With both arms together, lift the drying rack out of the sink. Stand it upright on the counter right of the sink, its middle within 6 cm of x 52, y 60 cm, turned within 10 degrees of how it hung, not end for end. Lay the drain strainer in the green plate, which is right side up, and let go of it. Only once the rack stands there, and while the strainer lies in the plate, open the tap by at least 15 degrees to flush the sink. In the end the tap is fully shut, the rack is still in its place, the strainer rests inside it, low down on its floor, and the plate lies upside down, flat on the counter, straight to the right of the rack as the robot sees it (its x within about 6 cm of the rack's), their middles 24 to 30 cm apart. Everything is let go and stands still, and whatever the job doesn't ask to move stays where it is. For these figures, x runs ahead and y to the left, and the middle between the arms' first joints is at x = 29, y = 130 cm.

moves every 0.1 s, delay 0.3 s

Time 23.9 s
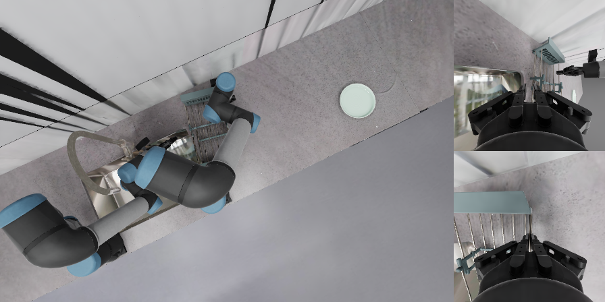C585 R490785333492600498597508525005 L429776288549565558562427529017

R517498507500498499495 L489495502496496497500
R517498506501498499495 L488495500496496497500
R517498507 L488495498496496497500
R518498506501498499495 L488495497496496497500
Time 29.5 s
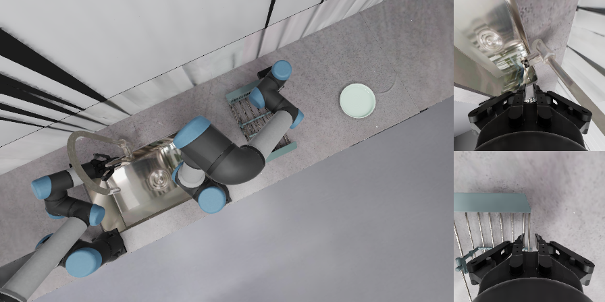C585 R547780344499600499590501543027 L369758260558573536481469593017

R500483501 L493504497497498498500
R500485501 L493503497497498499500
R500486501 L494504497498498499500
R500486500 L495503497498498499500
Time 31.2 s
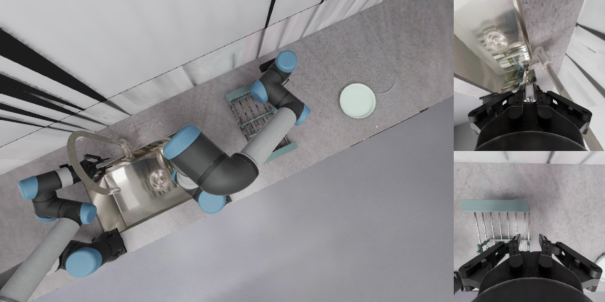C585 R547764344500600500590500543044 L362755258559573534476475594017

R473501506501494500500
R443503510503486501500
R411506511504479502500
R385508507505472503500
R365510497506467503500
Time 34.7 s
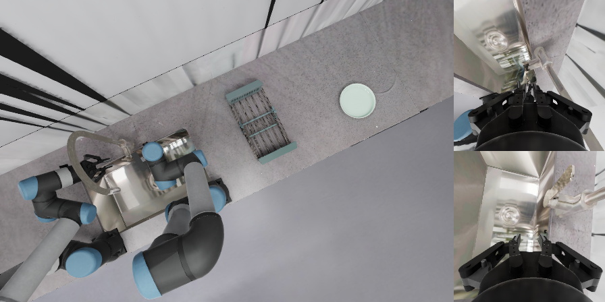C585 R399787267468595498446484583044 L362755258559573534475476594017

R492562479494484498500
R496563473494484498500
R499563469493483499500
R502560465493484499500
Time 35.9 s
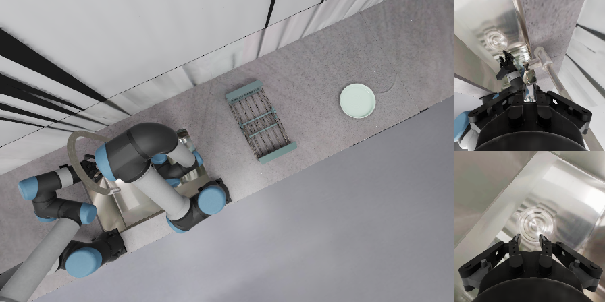C585 R398841240481592466413500549044 L362755258559573534475476594017

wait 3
R487513496
R464536483
R455547475
R471532480
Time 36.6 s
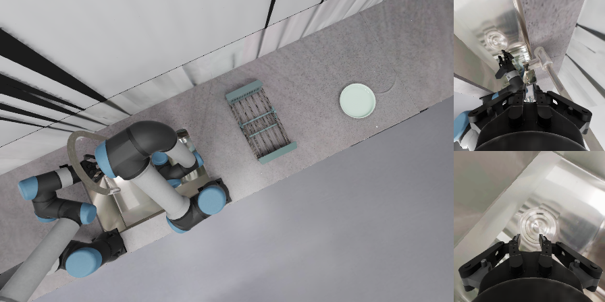C585 R395844238481592466412499548044 L362755258559573534475476594017

R491510494
hold
hold
hold
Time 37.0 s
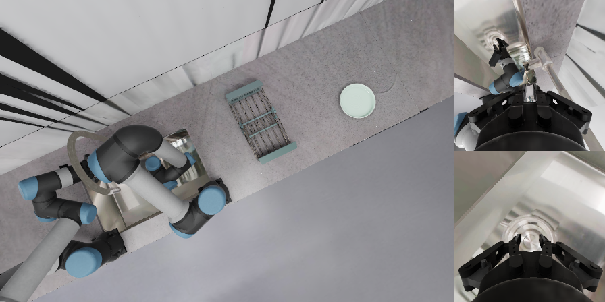C585 R386854233481592466412500548044 L362755258559573534475476594017

hold
R499500501
R499501501
hold
R500502500
R500502500
R500502500
R500502500
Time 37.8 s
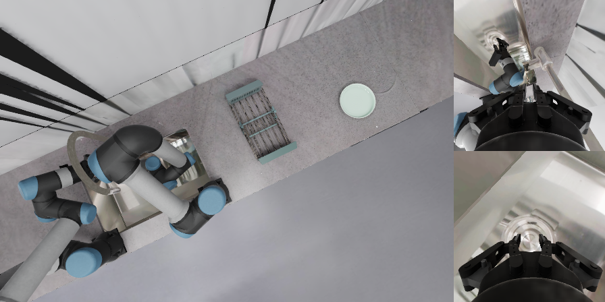C585 R386854233481592466412499548044 L362755258559573534475476594017

R501503499
R501503499
R501502500
R500502500
hold
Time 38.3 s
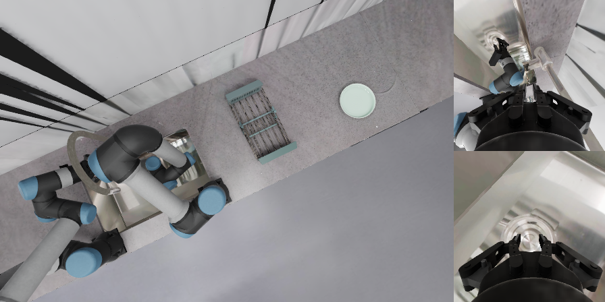C585 R386855233481592466412499548044 L362755258559573534475476594017

R500502500
R500502500
R500502500
R500502500
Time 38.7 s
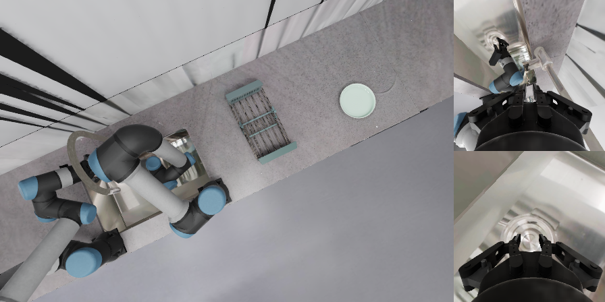C585 R386855233481592466412499548044 L362755258559573534475476594017

hold
R500502500
hold
R500502500
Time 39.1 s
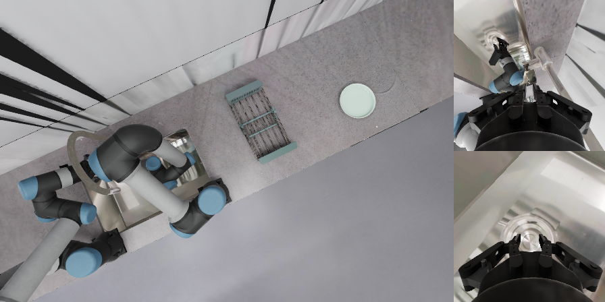C585 R386856233481592466412500548044 L362755258559573534475476594017

R500500500
hold
R500499500
hold
R500498500
R500497500
R500497500
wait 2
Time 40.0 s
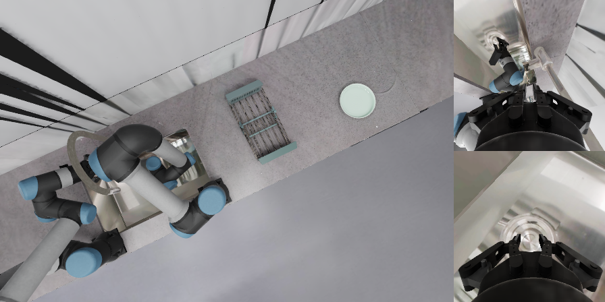C585 R386856233481592466412500548044 L362755258559573534475476594017

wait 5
R500500500500500500460
R500500500500500500460
R500500500500500500460
R501499500500500500467
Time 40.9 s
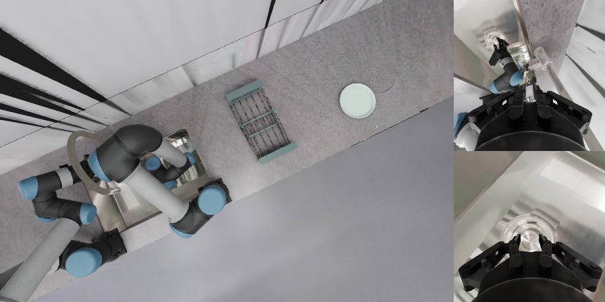C585 R386855233481592466412499548042 L362755258559573534475476594017

R500499500500500500467
R500498500500500500467
R501496500
R501493500
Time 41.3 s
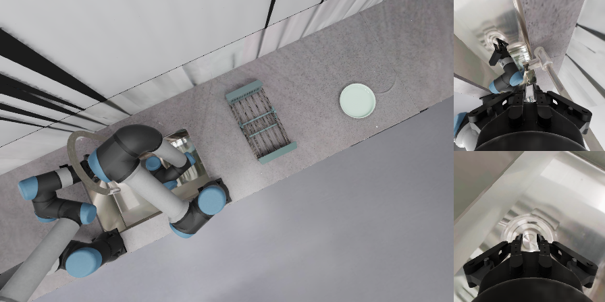C585 R386855233481592466412499548034 L362755258559573534475476594017

R506489503
R510486505
R515484508
R517483508
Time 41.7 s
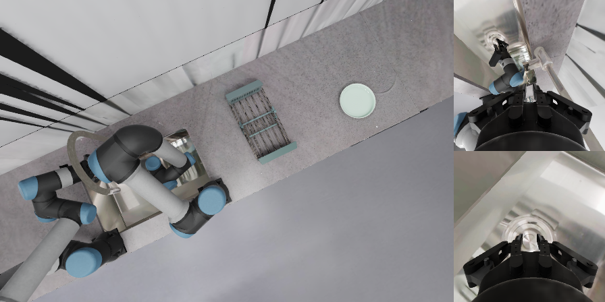C585 R386853233481592466412499548034 L362755258559573534475476594017

R525477512
R532471516
R533463523500507499490
R530459527500514499490
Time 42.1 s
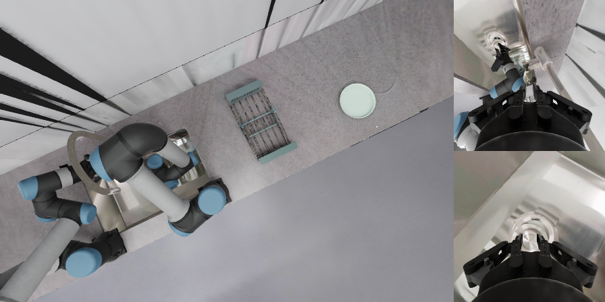C585 R394845237481592466412500548034 L362755258559573534475476594017

R529455530500520498490
R530454531500521498490
R531453532500521497490
R532452532500522498490
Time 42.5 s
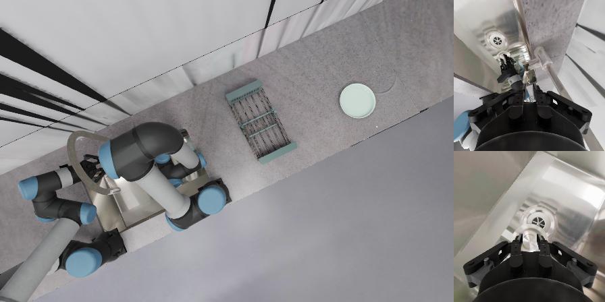C585 R404832245478592468419501559034 L362755258559573534475476594017

R533452532500522498490
R533453531500522498490
R534453531501522498490
R534453530501522498490
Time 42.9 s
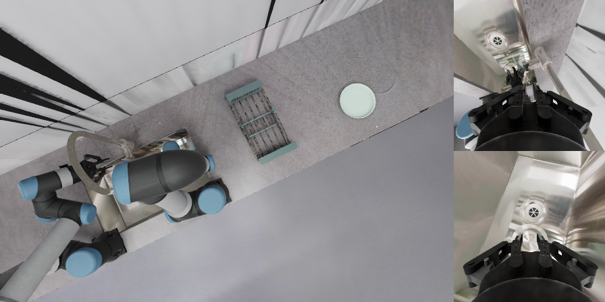C585 R416815255473593475439503579034 L362755258559573534475476594017

R535452531502522498490
R534452531501522498490
R535452531502523498490
R535453531502523499490
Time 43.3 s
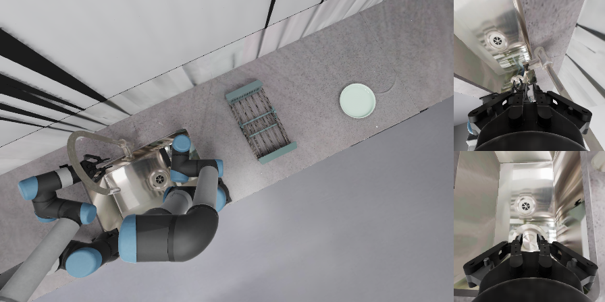C585 R428798266469594483462504593034 L362755258559573534475476594017

R536452531502523498490
R536452530501522499490
R536452530501522498490
R536452530502522499490
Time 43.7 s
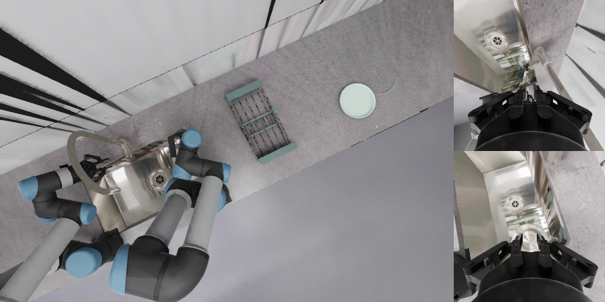C585 R442779277468595495493503600034 L362755258559573534475476594017

R536452530502523498490
R536451530501523499490
R536452530501523499490
R536451530501522499490
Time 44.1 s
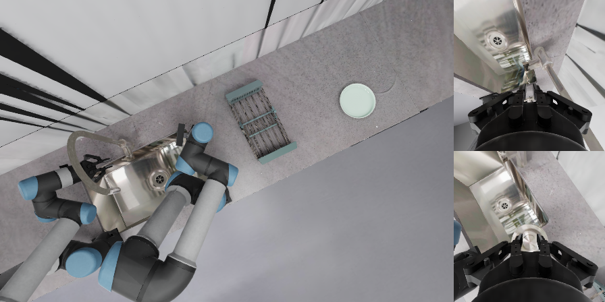C585 R455762287470595505521502598034 L362755258559573534475476594017

R530460524501518499490
R523468519500514499490
R512485510500507499490
R506493506500503500490
